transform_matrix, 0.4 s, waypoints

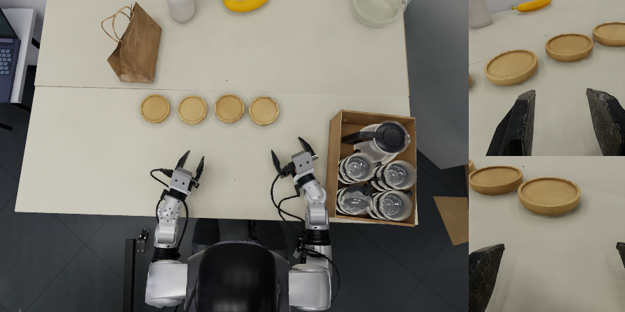R 329 -135 38, 87 42 -28, 44 -89 4, 82. L 286 129 67, 93 -33 -17, -35 -93 -11, 37. Camera 142 1 896, 18 2 -98, 3 -100 -1
right matrix: 0.232 0.445 0.865 0.329 0.159 -0.895 0.417 -0.135 0.960 0.041 -0.278 0.038; gripper: 0.082
left matrix: 0.126 -0.353 0.927 0.286 -0.160 -0.930 -0.332 0.129 0.979 -0.107 -0.174 0.067; gripper: 0.037

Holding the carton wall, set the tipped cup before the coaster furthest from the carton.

right matrix: 0.370 0.417 0.830 0.300 0.206 -0.908 0.364 -0.161 0.906 0.036 -0.423 0.128
left matrix: -0.163 -0.612 0.774 0.272 -0.406 -0.673 -0.618 0.043 0.899 -0.415 -0.139 0.103; gripper: 0.026
